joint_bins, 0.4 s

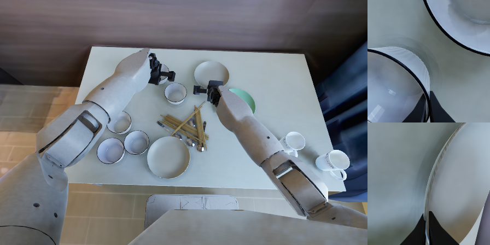R joints -21 -12 36 64 58 -28 32, 697 -99 31, 66 -2 -75, 75 -7 66, 3. L joints 43 24 -55 -52 -38 11 59, 725 196 59, 23 -3 -97, -96 17 -24, 4. Torso joints -442. Base. Head 0 67. Camera 159 60 840, 39 -1 -92, 1 -100 1

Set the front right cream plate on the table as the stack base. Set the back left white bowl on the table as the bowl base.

128 128 128 128 127 129 128 0 128 128 128 128 128 128 128 0 128 128 128 128 128 128
